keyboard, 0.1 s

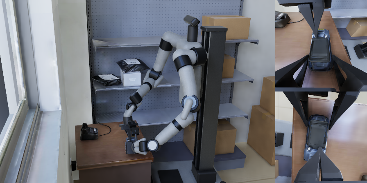R -47 894 1624, 10 93 -35, -95 0 -30, 0. L -19 913 1552, -14 53 84, 99 1 16, 67. Camera 935, 0 34 94, 100 0 0

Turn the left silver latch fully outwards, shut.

R> q4 L> x10
